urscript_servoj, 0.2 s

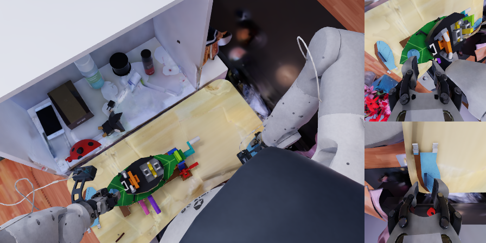R joints 9 -48 -93 -115 -39 12 17, 165 -345 27, 0 2 -100, 100 -5 0, 33. L joints -21 -64 84 -115 -40 -14 14, 305 182 175, 14 -50 -85, -44 -80 40, 33. Camera 131 39 1150, 25 -17 -95, -57 -82 0
servoj([0.1524, -0.8340, -1.6291, -2.0107, -0.6820, 0.2125, 0.2981]) # right
rq_move(188) # right
servoj([-0.3725, -1.1220, 1.4717, -2.0042, -0.6913, -0.2357, 0.2428]) # left
rq_move(188) # left

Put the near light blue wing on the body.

servoj([0.0995, -0.8367, -1.5989, -1.9739, -0.6794, 0.2193, 0.2939]) # right
rq_move(186) # right
rq_move(186) # left
